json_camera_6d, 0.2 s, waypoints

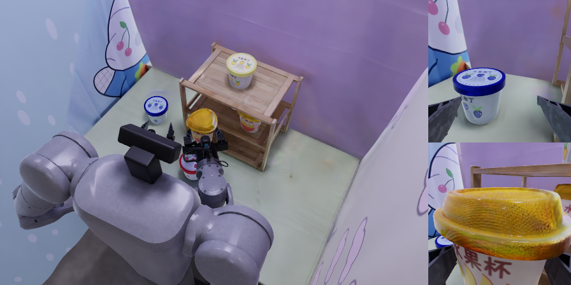R -39 -47 1118, -12 -76 64, 99 -10 7, 72. L -203 -66 1275, 11 -74 67, 99 8 -7, 82. Camera 1107, 0 -56 -83
{"right": {"position": [-0.039, -0.047, 1.118], "rotation": [-0.013, -0.643, -0.766, 0.992, -0.102, 0.069], "gripper": 0.072}, "left": {"position": [-0.203, -0.066, 1.275], "rotation": [0.006, -0.672, -0.741, 0.994, 0.083, -0.066], "gripper": 0.082}}

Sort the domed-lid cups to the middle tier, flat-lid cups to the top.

{"right": {"position": [-0.044, -0.054, 1.117], "rotation": [-0.014, -0.643, -0.766, 0.991, -0.108, 0.073], "gripper": 0.068}, "left": {"position": [-0.217, -0.064, 1.294], "rotation": [0.013, -0.671, -0.741, 0.997, 0.068, -0.044], "gripper": 0.083}}
